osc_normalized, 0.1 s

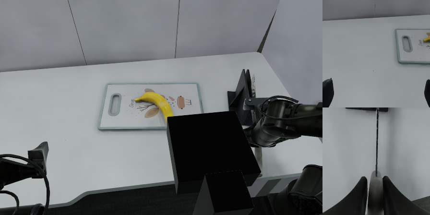R 170 -270 95, 34 -20 -92, -18 -97 14, 15. L 110 291 254, 86 -4 -50, -6 -100 -3, 100. Camera -164 37 659, 65 -7 -76, -11 -99 0

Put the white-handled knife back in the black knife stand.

[0.002, 0.002, 0.001, 0.005, 0.000, 0.002, 1.00, 0.000, 0.000, 0.000, 0.000, 0.000, 0.000, -1.00]
